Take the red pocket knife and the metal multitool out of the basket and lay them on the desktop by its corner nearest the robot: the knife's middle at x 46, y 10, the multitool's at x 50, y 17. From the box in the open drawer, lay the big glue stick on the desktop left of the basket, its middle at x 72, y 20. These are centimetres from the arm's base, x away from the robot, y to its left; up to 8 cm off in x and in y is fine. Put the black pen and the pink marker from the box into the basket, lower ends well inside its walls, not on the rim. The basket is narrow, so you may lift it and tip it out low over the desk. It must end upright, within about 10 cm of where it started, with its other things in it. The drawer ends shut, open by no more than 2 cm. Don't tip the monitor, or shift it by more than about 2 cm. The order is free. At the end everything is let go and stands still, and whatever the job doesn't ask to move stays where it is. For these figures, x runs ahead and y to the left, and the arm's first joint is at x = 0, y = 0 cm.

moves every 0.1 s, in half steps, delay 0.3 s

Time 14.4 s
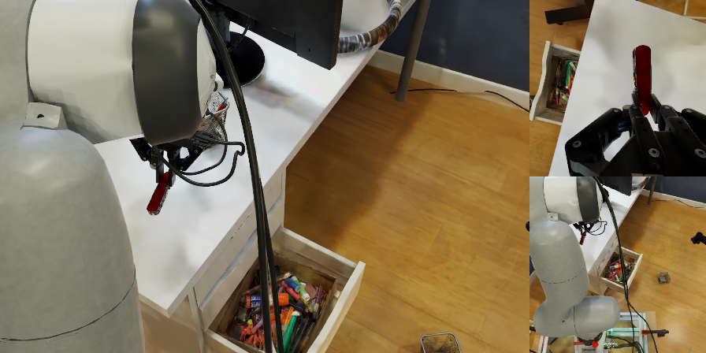C551 R459701408490597476404497527019e467564329

R492538467
R491534471
R491528478
R493520483
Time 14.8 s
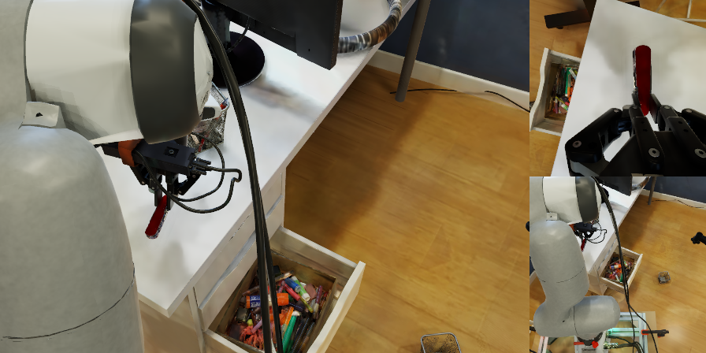C551 R459707402490596475404497527019e466564329

R492512488
R493506490
R493502490
R493502492
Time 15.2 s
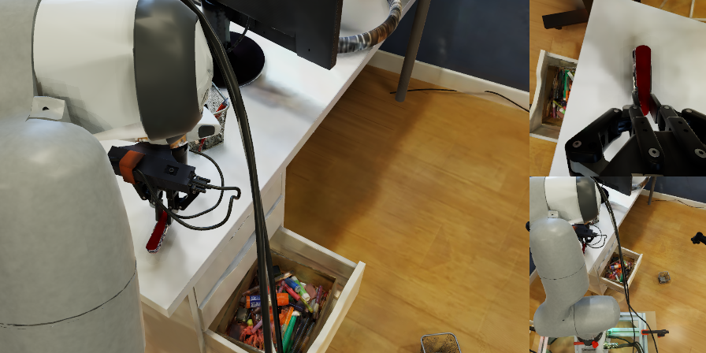C551 R458715399491596475404498528019e466567332

R493502492
R493504492
R493504492
R493502492
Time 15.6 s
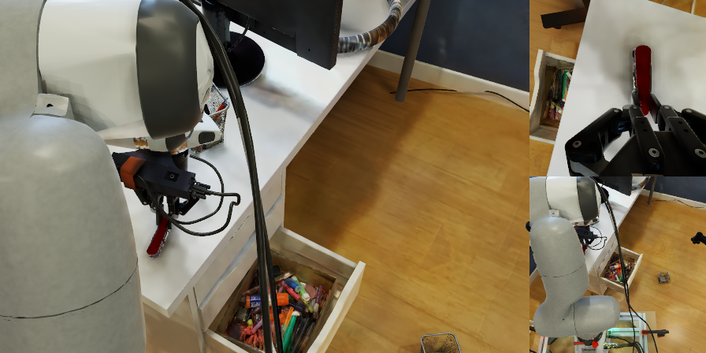C551 R458718399491596475404498528019e466568333

R493502492
R493502492
R493502492501498504523
R493502492501498504523
R493502492501498504523
R495498491501498502514
R496492493
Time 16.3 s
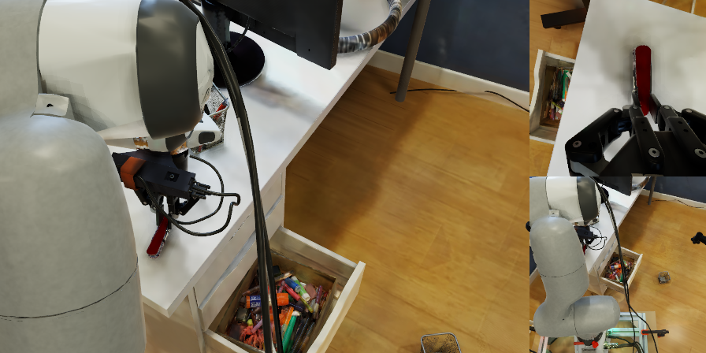C551 R458718399491596475404498528019e466568333

R496488495
R498488494
R498488494
R498488494
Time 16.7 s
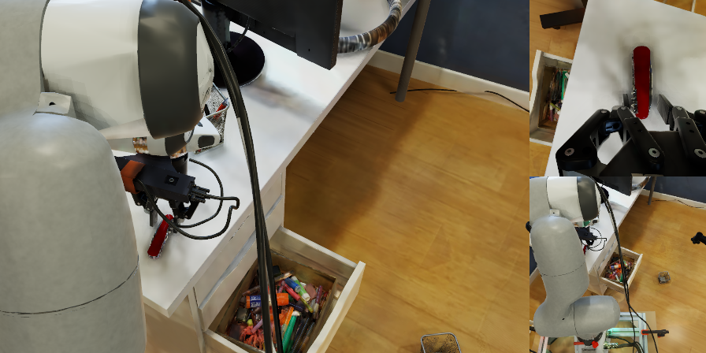C551 R458720398490596475404498528042e466569334

R498488494
R499488496
R501488496
R501488496
R501488496
R501488496
R500490494
R500492494
R501496496
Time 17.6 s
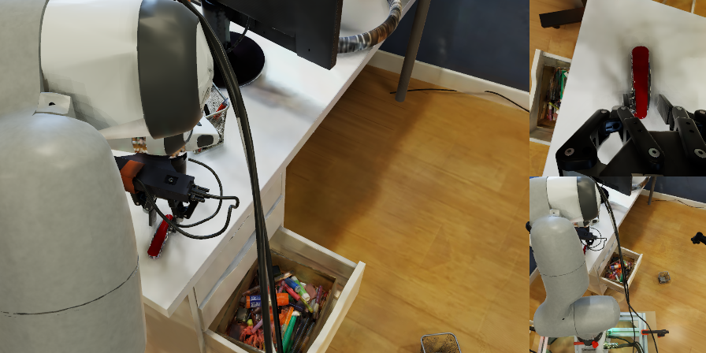C551 R457720398490596475404497527042e466569334

hold
hold
hold
R502478499
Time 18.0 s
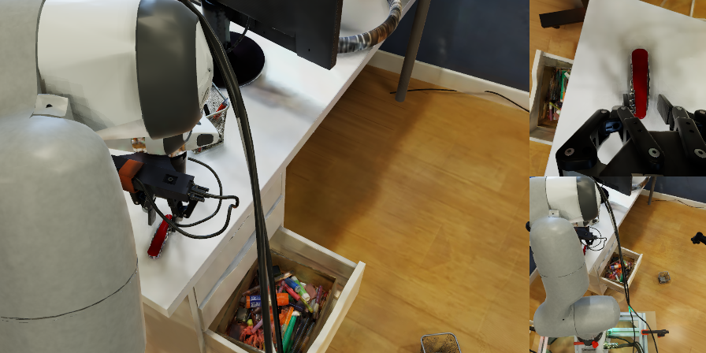C551 R457718398490596476404497527042e466568333

R502456499
R507416510504512501500
R511384516508522500500
R517362522510534499500
R521352523512542498500
R528362531512546498500
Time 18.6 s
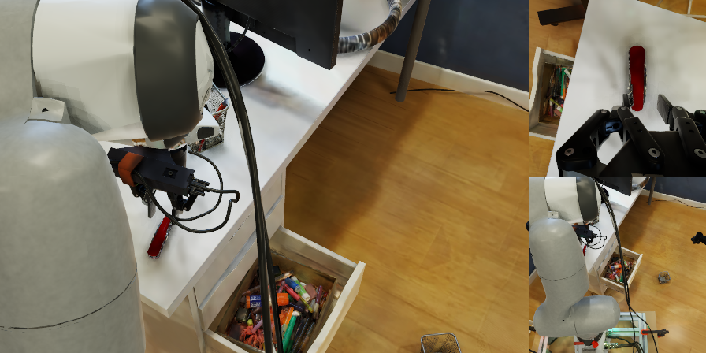C551 R458713400489597479404495529042e466565330

R535378540512548498500
R540412551512546498500
R542440558510544499500
R537462560506538500500
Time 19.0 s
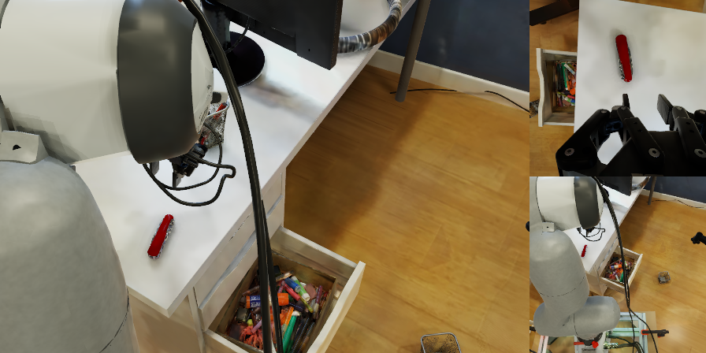C551 R460695407486598489410492543042e467557319

R539482576508534500500
R541494588508534500500
R544504598510534499500
R548512605508534498500
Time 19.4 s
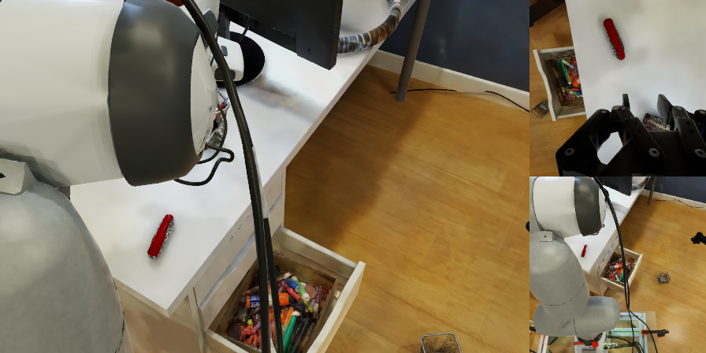C551 R467681415485599501422487562042e469554313

R549518608508532498500
R546518605508530498500
R533520584506524498500
R529522575504522499500
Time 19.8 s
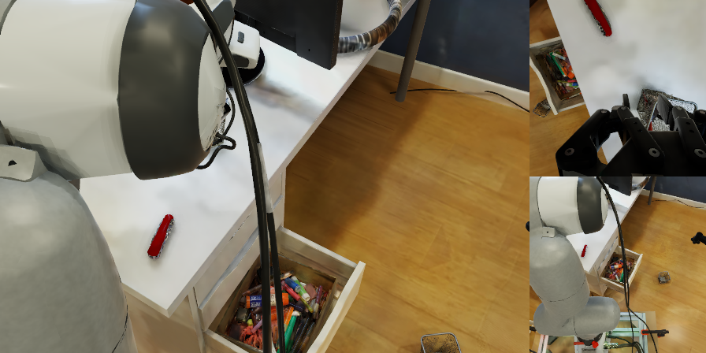C551 R473679426486598510433483572042e470556316

R524524566504520499500
R523524564504518499500
R522524558504516499500
R519522551502516499500
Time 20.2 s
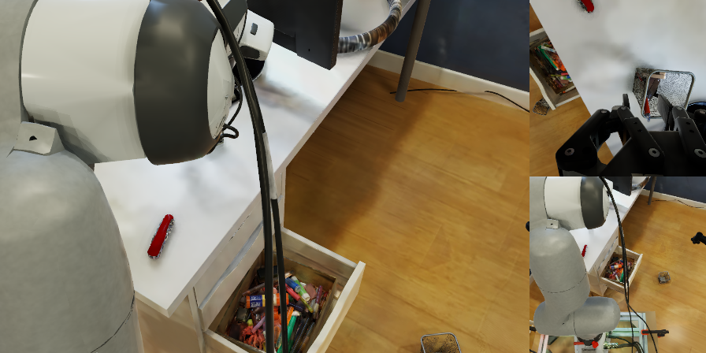C551 R478679436487598515441480578042e471559322

R514520540500512500500
R510524533499508498500
R508528527
R507532525
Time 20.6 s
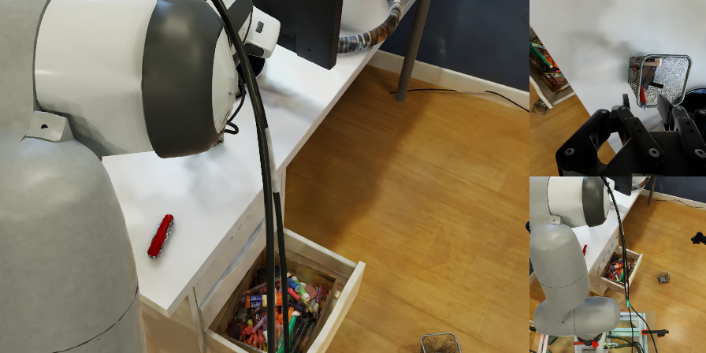C551 R481680441488597519446478581042e471561325

R507536523
R505536524
R505530524
R504524522
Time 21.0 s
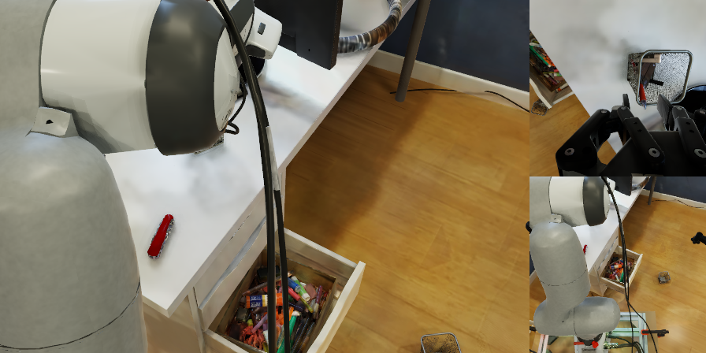C551 R481681442488597519447477582042e471562327

R504518520
R504516520
R503516518
R503516518
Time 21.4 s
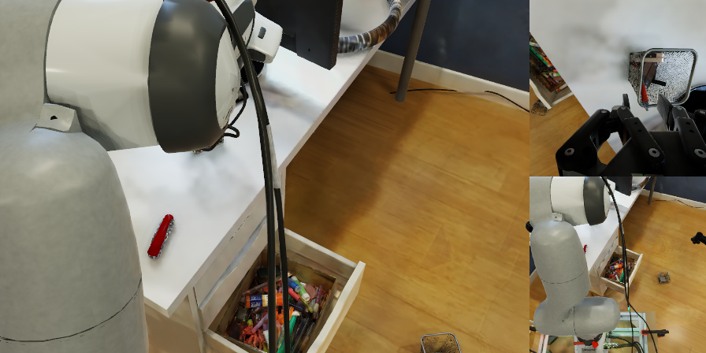C551 R482684443489597519447478582042e471564328

R503516518
R503516518
R503516518
R503516516
R502512512
R500506506
hold
